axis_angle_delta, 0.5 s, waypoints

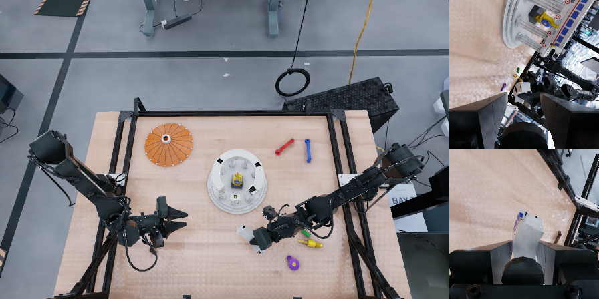R -178 -79 98, -27 71 -65, -33 56 76, 29. L -116 160 137, 17 -92 -35, 53 -21 82, 40. Camera -265 1 1040, 41 3 -91, 1 -100 -2

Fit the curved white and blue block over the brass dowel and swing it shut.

right position: -0.2 1.7 0.7; rotation: 0.57 0.79 -0.24 11.2; gripper: 0.0
left position: -2.1 -1.8 -0.5; rotation: -0.42 -0.91 -0.04 10.9; gripper: 4.2
